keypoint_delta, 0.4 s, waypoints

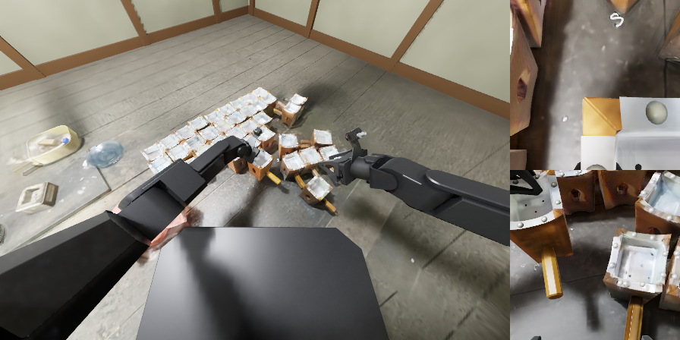R 234 406 265, -46 65 61, 83 7 55, 44. L 5 579 417, 43 82 38, 72 -6 -69, 11. Base. Camera 769, 1 87 50, 100 -1 0

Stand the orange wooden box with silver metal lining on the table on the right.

R516493483506498514518490514 L496539496490503506506501490 B500500500
